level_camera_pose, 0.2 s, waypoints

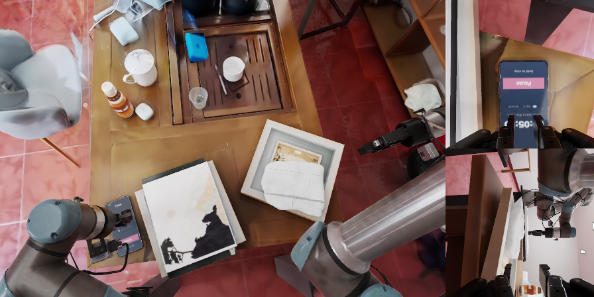R 421 756 238, -94 14 -31, -14 -99 -2, 38. L -298 795 25, 0 100 1, -93 1 -36, 26. Camera 851, 0 95 30, 100 0 0
R605689310406514469486401498038 L425699256500600501407501464026

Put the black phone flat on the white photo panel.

R605689310406513469487401498038 L425699256500600500407500463026
